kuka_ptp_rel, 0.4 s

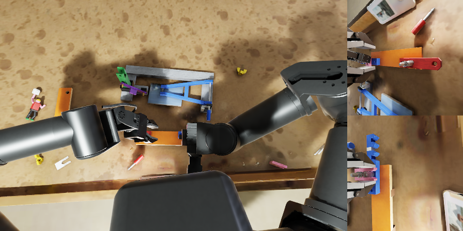R joints 83 -148 -45 -134 28 30 61, 306 -87 62, 25 -2 -97, 13 99 1, 28. L joints -77 51 -93 -130 -132 -51 31, 321 52 121, -7 -50 -87, 99 -14 0, 38. Camera 146 -2 848, 30 -4 -95, -11 -99 0

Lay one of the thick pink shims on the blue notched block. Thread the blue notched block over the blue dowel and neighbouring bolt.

R: PTP_REL {A1 0.36, A2 -0.23, A3 0.24, A4 -0.97, A5 0.58, A6 1.30, A7 0.46}
R: GRIP(13.0)
L: GRIP(39.1)
